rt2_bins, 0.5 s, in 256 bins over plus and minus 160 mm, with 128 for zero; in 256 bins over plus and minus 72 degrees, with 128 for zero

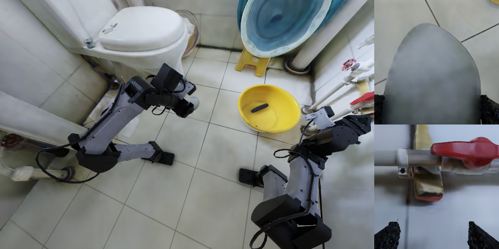R 237 -501 282, 61 -79 6, -3 5 100, 60. L 218 130 268, 42 -32 -85, -56 -83 4, 81. Camera -82 5 734, 40 19 -90, 22 -97 -10

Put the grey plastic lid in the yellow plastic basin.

0 128 128 128 128 128 128 91 177 29 147 120 115 114 81
